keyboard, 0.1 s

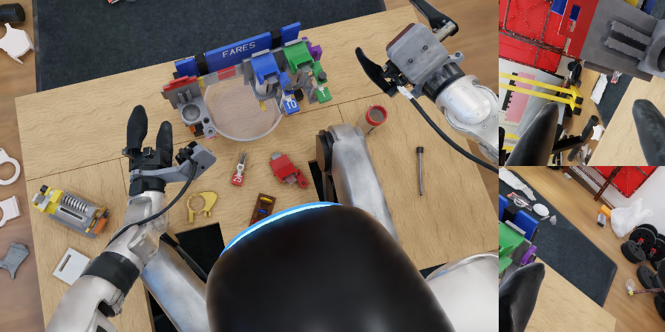R 195 481 307, -44 30 85, 67 -53 53, 85. L -164 613 219, -6 15 99, 38 92 -11, 61. Camera 942, 0 97 22, 100 0 0

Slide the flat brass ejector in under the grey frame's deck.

L> d2 f6 w1 k3 e1 j2
